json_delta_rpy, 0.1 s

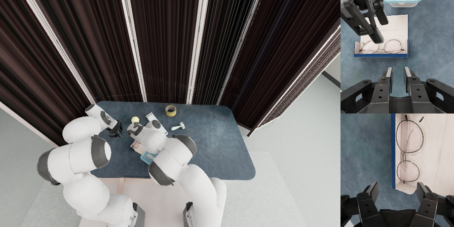R 494 209 110, 13 54 -83, -42 -73 -55, 58. L 496 325 188, 0 -34 -94, -87 47 -17, 17. Camera -111 -53 1127, 66 -1 -75, -1 -100 0

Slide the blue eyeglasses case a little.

{"right": {"position": {"x": -0.5, "y": -9.1, "z": 12.4}, "grip": 0.69}, "left": {"position": {"x": -3.2, "y": -7.3, "z": -10.6}, "rotation": {"roll": 1.1, "pitch": 0.6, "yaw": -0.4}}}
